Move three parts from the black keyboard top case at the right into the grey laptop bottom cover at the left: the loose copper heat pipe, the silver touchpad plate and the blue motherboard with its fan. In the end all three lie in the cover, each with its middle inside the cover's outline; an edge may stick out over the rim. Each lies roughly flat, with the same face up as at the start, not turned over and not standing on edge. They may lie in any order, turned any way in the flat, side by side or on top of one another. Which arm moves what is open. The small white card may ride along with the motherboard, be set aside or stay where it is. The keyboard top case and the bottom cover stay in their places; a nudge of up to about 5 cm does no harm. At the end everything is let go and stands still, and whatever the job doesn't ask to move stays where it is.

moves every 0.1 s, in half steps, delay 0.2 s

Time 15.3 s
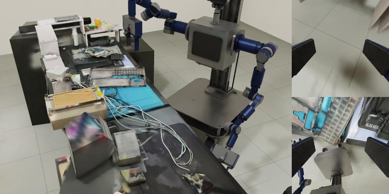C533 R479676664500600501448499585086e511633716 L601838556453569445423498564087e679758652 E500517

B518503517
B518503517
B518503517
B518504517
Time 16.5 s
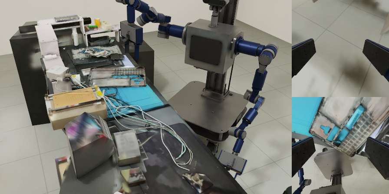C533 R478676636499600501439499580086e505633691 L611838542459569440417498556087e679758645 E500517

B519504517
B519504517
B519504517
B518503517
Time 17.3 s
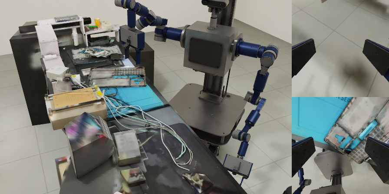C533 R480676617499600501434499575086e503633675 L619838532463569438413498549087e680758640 E500517

hold
hold
hold
hold
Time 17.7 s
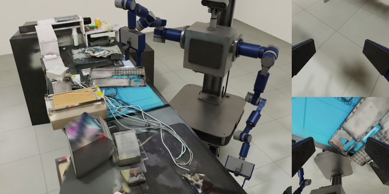C533 R480676614499600501433499574086e503633671 L621838531464569437412498548087e680758639 E498519

hold
E207558
E207558
E255520
E325501
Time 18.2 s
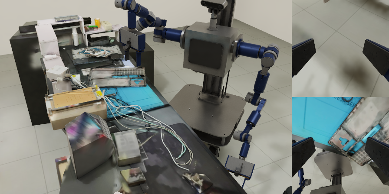C533 R480676614499600501433499574086e503633671 L621838531464569437412498548087e680758639 E485525

E397500
E468500
hold
hold
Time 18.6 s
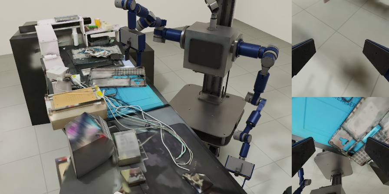C533 R480676614499600501433499574086e503633671 L621838531464569437412498548087e680758639 E442529

hold
R488498502498502500500e494502500
R452500509496508498500e480508502
R407504524494518498500e460514503
R367510545494528498500e444524507
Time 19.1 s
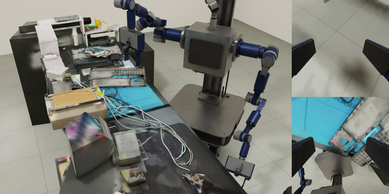C533 R478676614500600499434501575086e501634671 L621838531464569437412498548087e680758639 E442529

R338520570492536498500e430530512
R321530601494542496500e424540514
R322540635498548496500e411540528
R329546667500552498500e417550530
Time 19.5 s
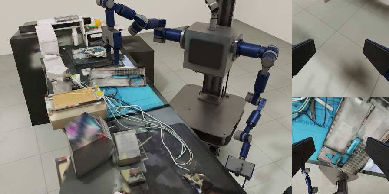C533 R443680628501600493455507589086e487641673 L622838531464569437412498548087e680758639 E442529

R352552690502554498500e421552534
R382552703506552498500e427548538
R416548704508550498500e437546540
R448538687508546500500e447542538
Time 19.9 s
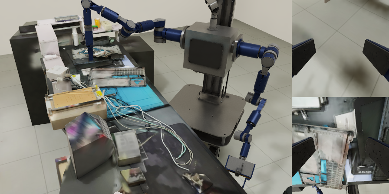C533 R413689662500600494488506599086e471650678 L622838531464569437412498548087e680758640 E442529

R473530657506538500500e459534535
R489520618504528498500e469522529
R496510568504516498500e481510519
R499504524502506500500e494504506
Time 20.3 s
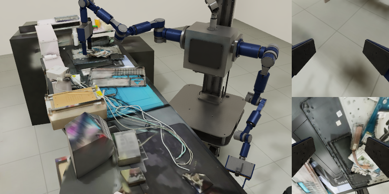C533 R402697702499600499522501598086e460658686 L621838531464569437412498548087e680758639 E442529

hold
hold
hold
hold
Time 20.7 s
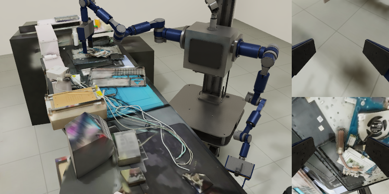C533 R402698706500600500525500597086e459659688 L621838530464569437412498548087e680758639 E442529

R502510500500500500460
R504522500500500500460
R504526500500500500475
R504520500500500500490
R502518500e492530502
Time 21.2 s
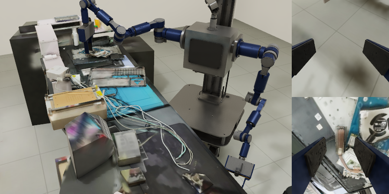C533 R403701706500600500525500597043e459662687 L621838530464569437412498548087e680758639 E442529

R500522500e490534504
R500512502
R500506500
R500508500
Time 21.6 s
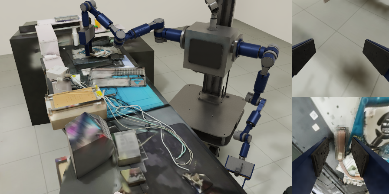C533 R403705706500600500525500597037e458667687 L621838530464569437412498548087e680758639 E442529

R500504500500500500464
R500500500500500500464e494508506
R500500500500500500483e496506506
R500500500500500500483
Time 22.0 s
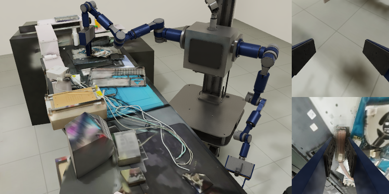C533 R403706706500600500525500597019e458668686 L621838530464569437412498548087e680758639 E442529

R500500500500500500483
R500492500
R500482500
R502476498
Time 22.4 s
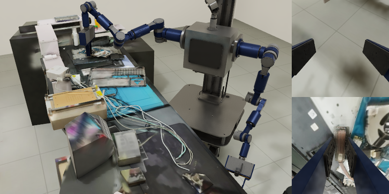C533 R403706706500600500524500597019e458669687 L621838530464569437412498548087e680758639 E442529

R504474496
R504472494
R504472494
R504474494
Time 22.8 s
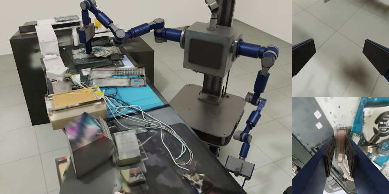C533 R404701705500600500524500597019e458665688 L621838530464569437412498548087e680758639 E442529

R502480496
R500492498
hold
hold
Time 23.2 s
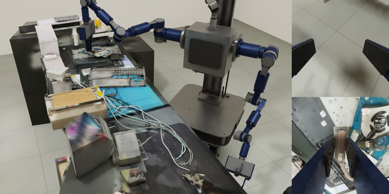C533 R404697704499600500524500597019e458662688 L621838530464569437412498548087e680758639 E442529

hold
R504498492e504498496
R513500470e517500478
R525504443500504502490e535502457
R542506419502506502490e553506439
R558506401502506502490e570508428
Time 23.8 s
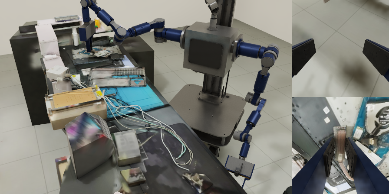C533 R406697700499600500525500597019e461662685 L621838530464569437412498548087e680758639 E442529

R575508392500508502490e588506424
R591512390500508502490e602506424
R603512392500508500490e614506431
R610512403498508500490e617504443
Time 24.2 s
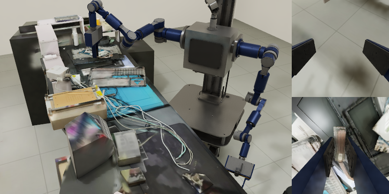C533 R423699676498600500533500594019e481664668 L621838530464569437412498548087e680758639 E442529

R614512415498508500490e621502453
R614512431500508498490e617500467
R605510447500506496490e605498479
R589508462498506496490e586498488
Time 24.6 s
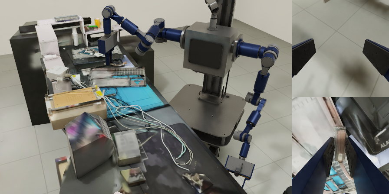C533 R444701659498600500539501592019e502664658 L621838530464569437412498548087e680758639 E442529

R567506474e566498494
R538504487e540500497
R514502496e514500498
hold
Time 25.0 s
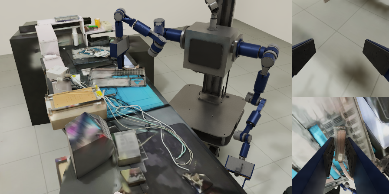C533 R461703652500600499543501590019e519664655 L621838530464569437412498548087e680758639 E442529

hold
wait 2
R500510500
R500524500
R500526500
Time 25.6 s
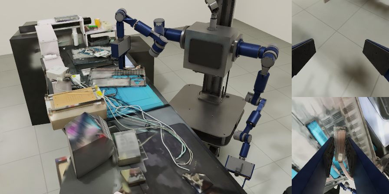C533 R462703652500600499543501590019e520665655 L621838530464569437412498548087e680758639 E442529

R500524500
R500514500e492524498
R500510500e490524498
R500514500
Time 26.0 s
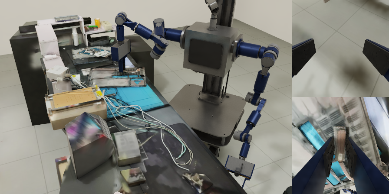C533 R462709652500600499543501590019e521668655 L621838530464569437412498548087e680758639 E442529

R500508500502502500519
R500502500500502500519
R500500500500500500510
hold
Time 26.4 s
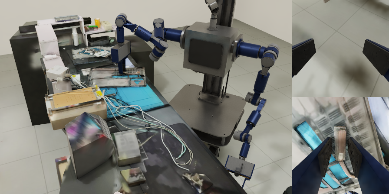C533 R462711652500600500544500590031e521671654 L621838530464569437412498548087e680758639 E442529

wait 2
R500488500
R500476500
R500470500500500500540
R500472500500500500540
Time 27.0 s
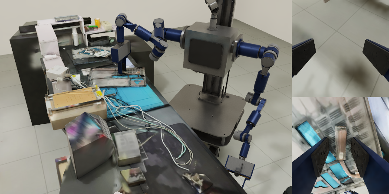C533 R462709652500600500543500590036e520671655 L621838530464569437412498548087e680758639 E442529

R500472500500500500525
R500470500500500500510
R500484500
R500496500
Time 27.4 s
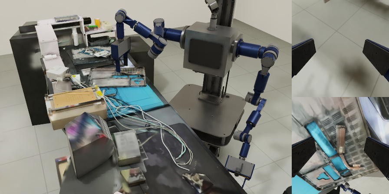C533 R462703652500600500543500590085e519667655 L621838530464569437412498548087e680758639 E442529

hold
hold
R492500504e492500500
R470498513500496500500e470500501
R439496526500494502500e444498507
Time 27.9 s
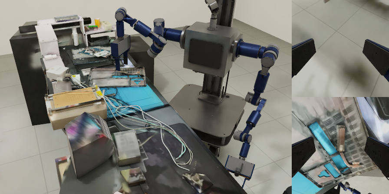C533 R462702652500600500543500590086e517666655 L621838530464569437412498548087e680758639 E442529

R415496544502492502500e420498512
R396496563502490502500e399498521
R384494581502490502500e385496535
R377492599502490500500e377494549
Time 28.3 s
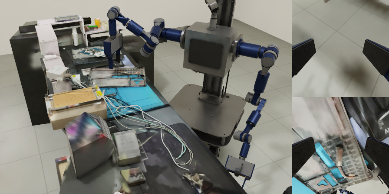C533 R448701659499600501538499593086e504666658 L621838530464569437412498548087e680758639 E442529

R381492617502488500500e374490563
R388492631502488500500e380490577
R400492637500488498500e388488587
R414492642498490498500e399486595
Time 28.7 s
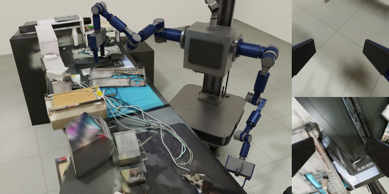C533 R419700685499600503526498596086e476664671 L621838530464569437412498548087e680758639 E442529

R432492638498492498500e415486596
R449494625498492498500e434488588
R463494607496492500500e450490577
R476496581498494500500e466494559
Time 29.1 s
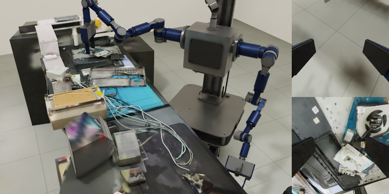C533 R405699710500600502519498598086e458662687 L621838530464569437412498548087e680758639 E442529

R489498546e481496534
R498498516e494498512
hold
hold
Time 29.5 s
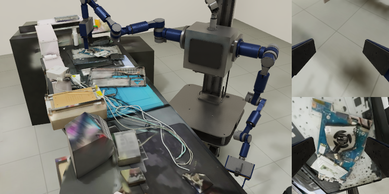C533 R400698725500600500516500599086e451661699 L621838530464569437412498548087e680758639 E442529

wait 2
R498512502498498500500
R498524504
R502528502500498500500
R500522502
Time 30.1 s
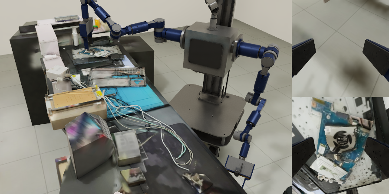C533 R400700726500600499515500599086e451662699 L621838530464569437412498548087e680758639 E442529

R500520500e494530504
R500522500e492536504
R500514502
R500506502
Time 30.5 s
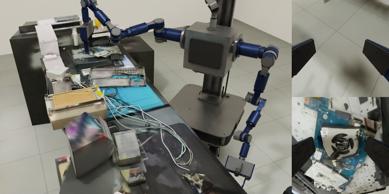C533 R400705726500600500514500599086e451667698 L621838530464569437412498548087e680758639 E442529

R500506500
R500504500500498500460
R500502500500498500460e496510506
R500500500500500500460e496510506
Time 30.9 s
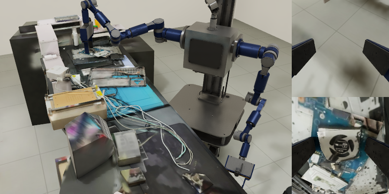C533 R400707726500600500514500599077e450670698 L621838530464569437412498548087e680758639 E442529

R500500500500500500460
R500500500500500500460
R500492500
R500484500
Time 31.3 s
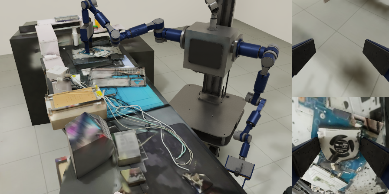C533 R400707726500600500513500599069e450671699 L621838530464569437412498548087e680758639 E442529

R502478498
R504474496
R504472494
R504472494
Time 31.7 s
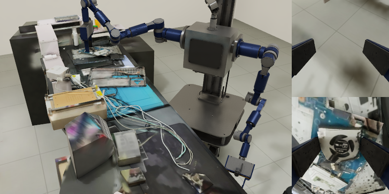C533 R400704725500600500512500599069e450668700 L621838530464569437412498548087e680758639 E442529

R504472494
R502480496
R500492498
hold
